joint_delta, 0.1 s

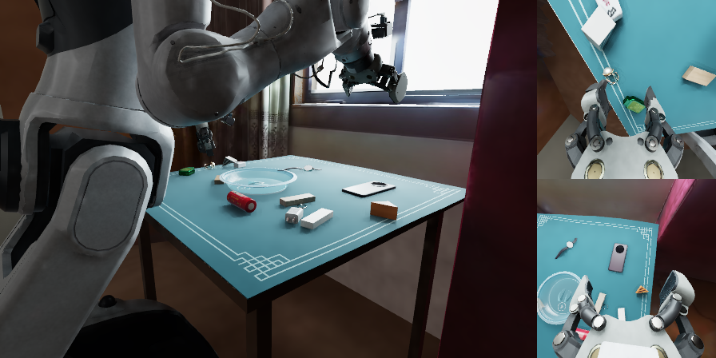R joints -89 -79 94 -127 -76 -3 65, 456 -248 266, 80 12 -58, 14 -99 -2, 121. L joints 90 -57 -84 -102 57 -8 -75, 332 337 71, 20 -7 -98, -32 -95 0, 61. Camera -192 -656 259, 61 75 -25, 78 -63 0

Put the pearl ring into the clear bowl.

L485537508557473482545499
